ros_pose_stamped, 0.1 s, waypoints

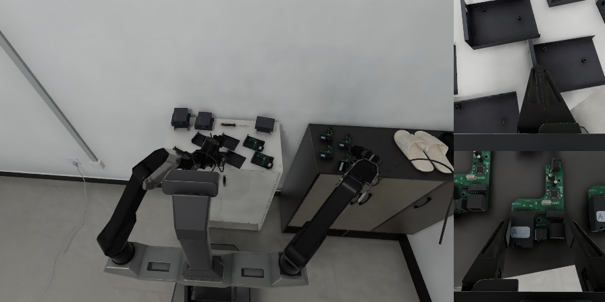R 425 -619 20, 75 -15 -64, -19 -98 0, 58. L 434 -46 41, 66 -47 -59, -58 -82 0, 0. Camera -218 -93 934, 60 3 -80, 6 -100 0
right_pose: {position: {x: 0.4251, y: -0.6190, z: 0.0198}, orientation: {x: 0.902, y: -0.087, z: 0.422, w: 0.043}}
right_gripper: {position: 0.0584}
left_pose: {position: {x: 0.4337, y: -0.0457, z: 0.0405}, orientation: {x: 0.850, y: -0.270, z: 0.430, w: 0.137}}
left_gripper: {position: 0.0000}

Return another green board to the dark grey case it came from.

right_pose: {position: {x: 0.4205, y: -0.6133, z: 0.0525}, orientation: {x: 0.902, y: -0.085, z: 0.422, w: 0.041}}
right_gripper: {position: 0.0444}
left_pose: {position: {x: 0.4331, y: -0.0450, z: 0.0328}, orientation: {x: 0.851, y: -0.270, z: 0.429, w: 0.137}}
